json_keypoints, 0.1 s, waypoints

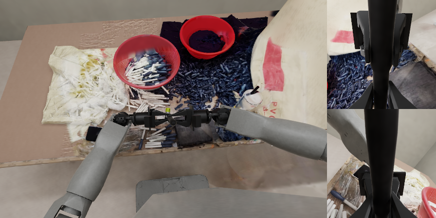R 402 1 209, 4 100 -1, 87 -3 50, 22. L 426 6 167, -4 -100 0, -87 3 -49, 19. Base. Head -6 66. Camera 165 55 841, 41 -4 -91, -10 -100 0
{"right": {"points": [397.8, -118.5, 209.5, 384.3, 2.0, 198.2, 420.3, 0.8, 218.9]}, "left": {"points": [430.8, 126.1, 168.0, 409.5, 6.8, 157.9, 443.1, 5.5, 177.0]}, "base": [0.0, 0.0, 0.000], "head": [-0.101, 1.150]}

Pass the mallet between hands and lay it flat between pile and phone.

{"right": {"points": [398.5, -118.6, 210.2, 393.9, 1.5, 203.7, 411.3, 1.0, 213.6]}, "left": {"points": [430.9, 126.1, 169.1, 417.4, 6.6, 162.9, 434.9, 5.8, 172.5]}, "head": [-0.101, 1.154]}
